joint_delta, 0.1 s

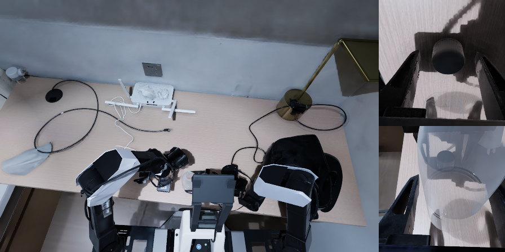R joints 55 112 -23 -71 19 -21, 201 42 73, 18 93 -33, 98 -19 1, 66. L joints -46 105 -58 33 12 -130, 213 135 19, 0 -1 -100, 100 -9 0, 53. Camera 37 48 902, 44 0 -90, 1 -100 1

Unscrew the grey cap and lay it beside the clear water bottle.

R500502504503495503524 L502492493515497501501
